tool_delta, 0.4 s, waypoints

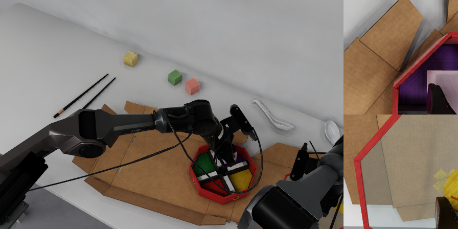R 349 866 412, 3 100 3, 42 -4 91, 24. L 152 923 579, 39 91 15, 36 0 -93, 27. Camera 984, 0 79 61, 100 0 0

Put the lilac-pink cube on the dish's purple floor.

R500500500500500500486 L496499513500500500497
